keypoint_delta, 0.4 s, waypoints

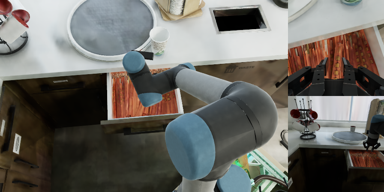R 2 919 552, 14 93 34, 98 -7 -20, 29. Camera 918, 0 90 45, 100 0 0

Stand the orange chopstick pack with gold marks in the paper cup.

R495540533517516417505507409
